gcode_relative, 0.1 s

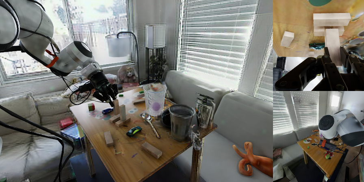R 488 93 87, 6 -71 -70, 100 6 2, 25. Camera 127 -451 416, 63 67 -39, 72 -70 -4

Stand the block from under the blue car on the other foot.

G91 G1 X0.0 Y0.0 Z0.0 A0.0 B0.0 C0.0 S0.3
